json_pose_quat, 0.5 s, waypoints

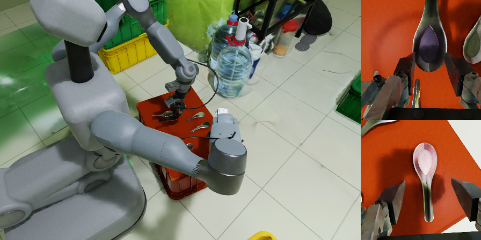R 461 -210 312, 24 29 -93, 78 -62 0, 57. L 369 35 314, -20 1 -98, 3 100 1, 34. Camera -52 -659 1318, 33 51 -79, 84 -55 0
{"right": {"position": [0.461, -0.210, 0.312], "rotation": [0.083, -0.884, -0.425, -0.174], "gripper": 0.057}, "left": {"position": [0.369, 0.035, 0.314], "rotation": [0.102, -0.013, -0.995, -0.004], "gripper": 0.034}}

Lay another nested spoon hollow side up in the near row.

{"right": {"rotation": [0.082, -0.884, -0.425, -0.175], "gripper": 0.058}, "left": {"position": [0.364, 0.025, 0.265], "rotation": [0.108, -0.072, -0.991, -0.011], "gripper": 0.028}}
